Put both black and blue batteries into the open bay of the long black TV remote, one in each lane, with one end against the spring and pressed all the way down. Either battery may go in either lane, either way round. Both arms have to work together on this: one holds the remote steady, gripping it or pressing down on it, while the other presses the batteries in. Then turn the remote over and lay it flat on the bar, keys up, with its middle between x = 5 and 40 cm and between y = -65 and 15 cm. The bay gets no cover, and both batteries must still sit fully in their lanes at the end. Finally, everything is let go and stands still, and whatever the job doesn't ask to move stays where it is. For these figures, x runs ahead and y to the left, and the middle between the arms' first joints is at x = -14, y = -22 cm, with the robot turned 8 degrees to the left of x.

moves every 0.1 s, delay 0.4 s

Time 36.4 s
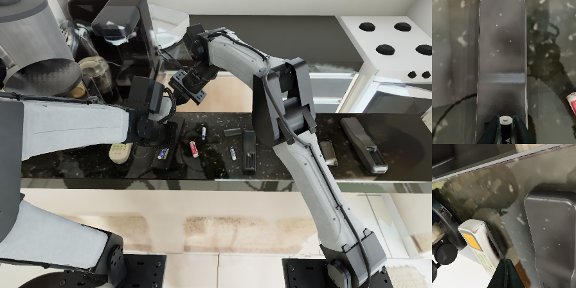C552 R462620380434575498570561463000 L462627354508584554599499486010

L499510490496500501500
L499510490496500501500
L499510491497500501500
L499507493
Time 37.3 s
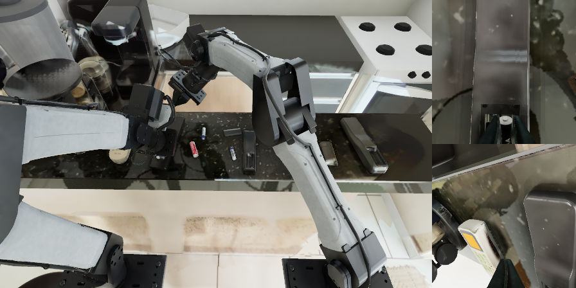C552 R462620380434575498570561463000 L461631351508586551599500486010

R500506500 L500500500500500500514
R500513501 L500500500500500500511
R501524500 L500495500500500500505
R503535497 L500490500
R504533496 L499484495
R504528496 L498479493
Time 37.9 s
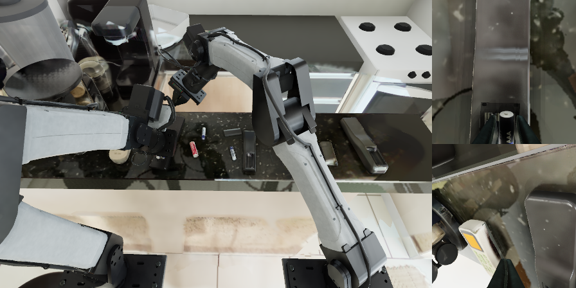C552 R461620380433574498570562464000 L461631350508586551599500486018

R503520497 L497481491502501499500
R503517496 L497489489
R503515496 L496497488
R503514497 L496501488
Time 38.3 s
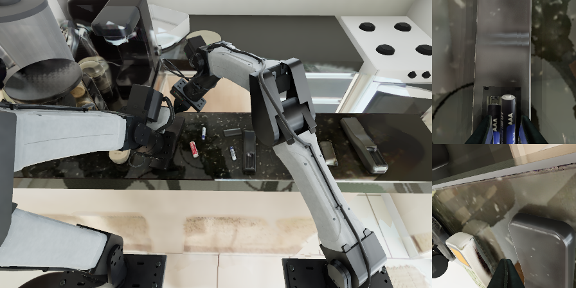C552 R461628381433574499569562464000 L460629347507587548599500486021

R503512497 L498501492
R503514497 L498501493
R503514496 L498501493
R503516496 L498501491
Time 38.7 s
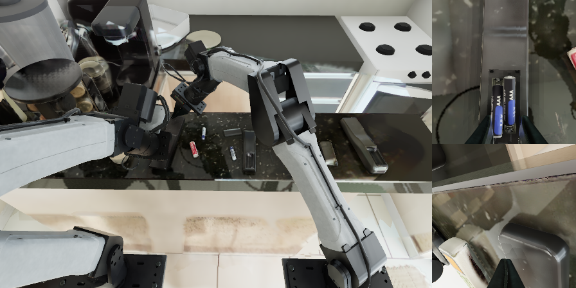C552 R461631381433574499569562464000 L459626344507586550599500486021

R504515496 L499500494
R503513496 L499501496
R504514496 L500501498
R504515495 L500501499
